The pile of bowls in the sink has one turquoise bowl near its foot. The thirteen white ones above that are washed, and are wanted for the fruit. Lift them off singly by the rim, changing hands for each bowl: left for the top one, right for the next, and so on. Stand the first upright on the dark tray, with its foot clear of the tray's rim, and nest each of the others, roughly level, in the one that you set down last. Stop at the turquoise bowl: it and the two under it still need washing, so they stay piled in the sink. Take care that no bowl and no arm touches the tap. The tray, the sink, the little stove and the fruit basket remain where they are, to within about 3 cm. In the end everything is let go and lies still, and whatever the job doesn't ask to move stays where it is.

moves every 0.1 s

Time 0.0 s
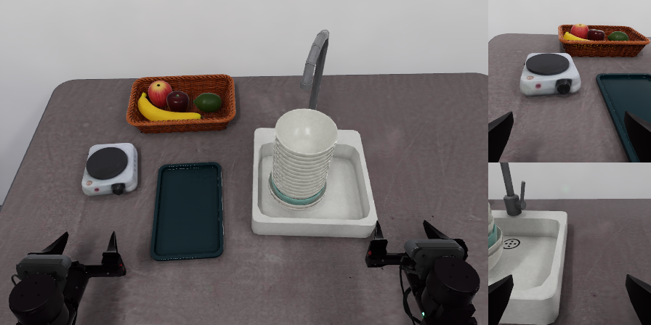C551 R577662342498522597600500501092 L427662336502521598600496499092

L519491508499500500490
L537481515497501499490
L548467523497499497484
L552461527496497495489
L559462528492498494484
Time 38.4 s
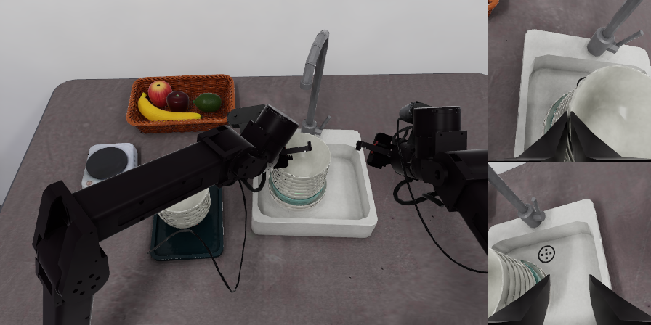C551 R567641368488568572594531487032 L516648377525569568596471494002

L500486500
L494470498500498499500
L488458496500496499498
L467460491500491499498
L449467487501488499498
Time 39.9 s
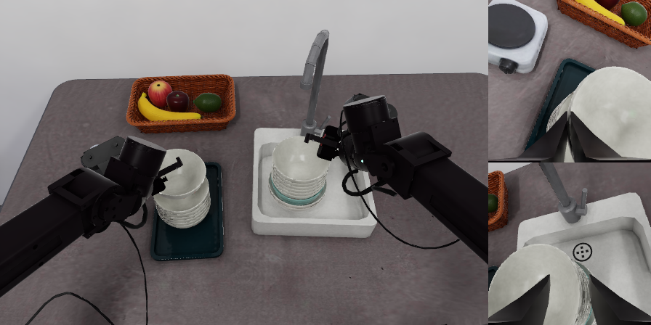C551 R545641373487568572595530489032 L453648360492570571589473537002

R502500502 L503495502502501497498
R502500502 L502496501
R502500501 L501496501
R502500501 L501496501
L501496501
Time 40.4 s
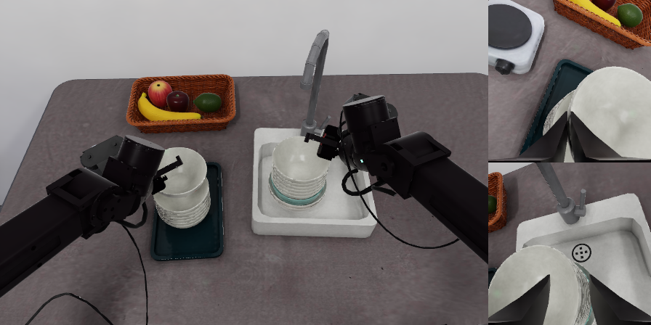C551 R546641373487568572595530488032 L453648360493569572589471536002

L501497501
L501498501
hold
hold
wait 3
R498511500 L499512499500500498498
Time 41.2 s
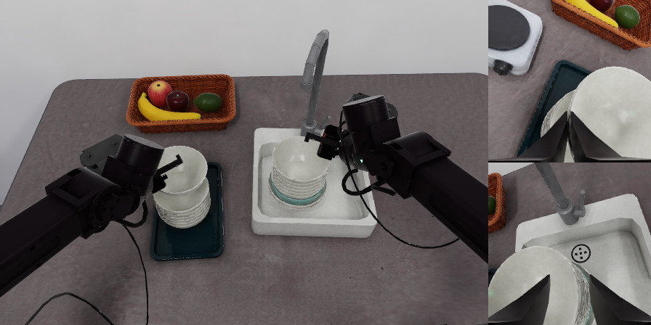C551 R546641373488568572595530487032 L454647360494569572588470536002

R497522501 L498524499499500497498
R496526501501499501488 L499531499499500497498
R496522502502499501488 L500529500
R496512502502499501487 L501522501
R496506502502499501494 L501515501
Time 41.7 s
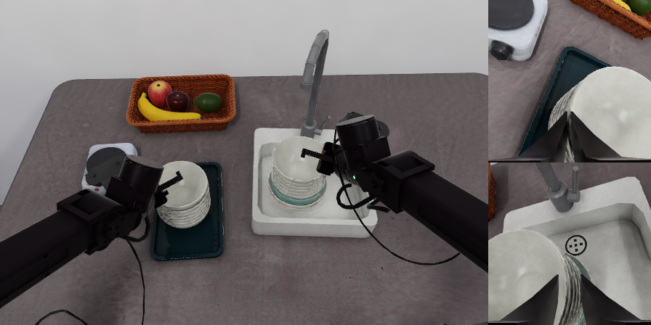C551 R545651373488569572595530487016 L453659360496570572587468536002

R497501502501500501491 L501508501
R498500501501500501494 L500506500
R498500500501500500489 L500504500500500499530
R498499500501499500492 L500503500499500499530
R499493500 L500495499499500500522
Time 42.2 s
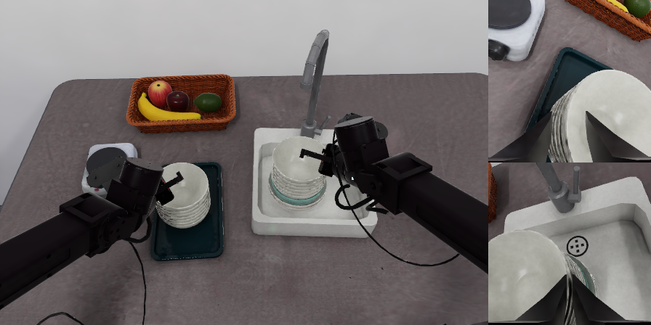C551 R545652373488568572594530487004 L453660361497568573587465536029

R499487500 L499488497498500501505
R493471500500498501500 L488483494
R487458501501496501497 L477483492498500502500
R466460501501491501497 L466485490497500504500
R449471499500487500497 L463486489497501504500
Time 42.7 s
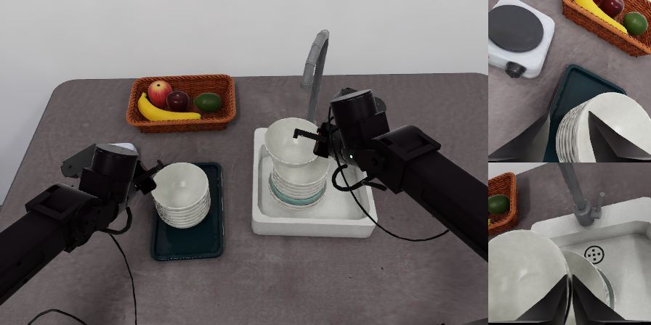C551 R537637374483568572595530494004 L444649359495567574586465537031

R433488497499485500497 L461488488497502504500
R427497497500484500497 L461489489498503504500
R423506497500484501497 L467492490497503504500
R422509498501485501497 L473494491497503503500
R422510499502486502497 L486500493497503502500
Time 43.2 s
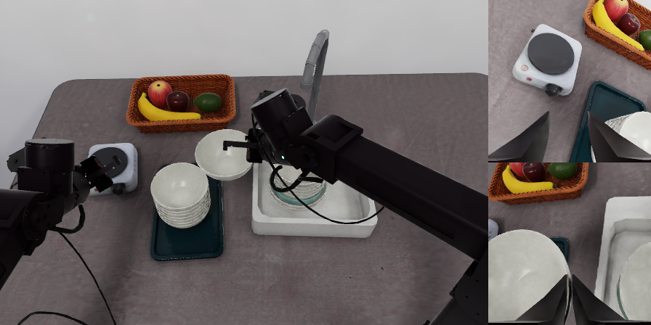C551 R502640371466570563594529518004 L428642356493567574587468537031

R423511500502487502497 L496504495497502501500
R439509500501491502497 L501505497498502501500
R453507500501493502497 L501505497
R476502501501497502497 L501504497
R490498502 L501505498
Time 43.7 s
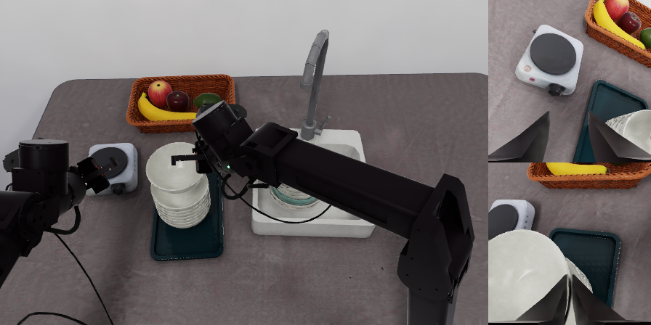C551 R480645370459570559591529530004 L427642355494567574588469536031

R496496502 L501504498
R497496502 L501503498
R497498501 L500502499
R497498501
R498498501
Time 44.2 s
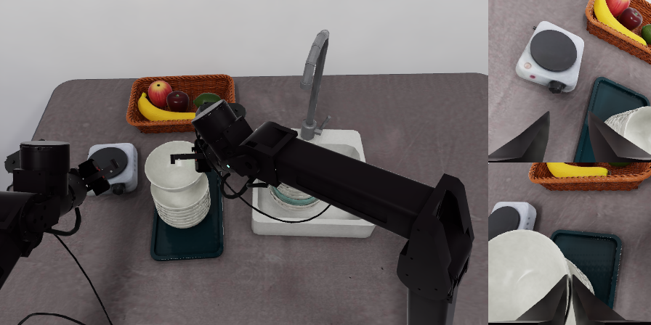C551 R480644370458569559591530530004 L428643355494568573588469536031

R498499501
hold
hold
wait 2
R499512499499500500497
R499525499497500499497
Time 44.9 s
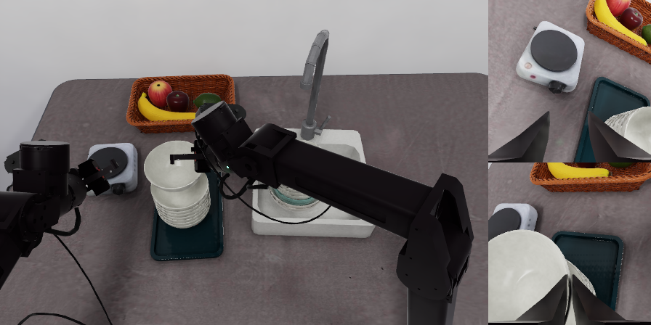C551 R480646370458569559591530529004 L427643355494568573588469536031

R500532499497500499497
R500532499
R500522501
R499514502
R499507502
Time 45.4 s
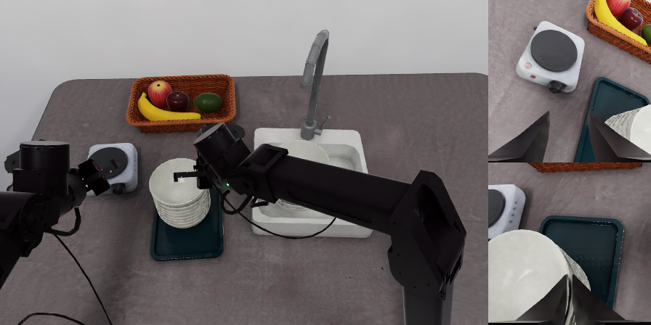C551 R479658370458570557591530529004 L427643355494568573588469536031

R500504501
R501502500499500500529
R501502501499500500529
R502494500499500500521 L516500503
R503487500 L531499506500502500500
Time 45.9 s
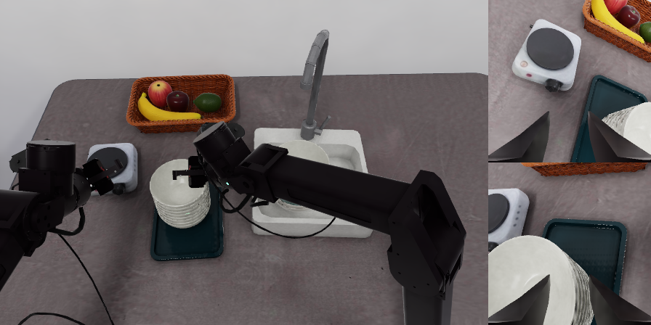C551 R479656370457569558590532529032 L432644356495569572589470534031

R524483498499501498500 L546498511500503500500
R545482496499502498500 L553496514501504500500
R566483496499506497500 L561496515501506499500
R573485495499508498500 L565497516501508499500
R578491494499510497500 L569497517501509499500
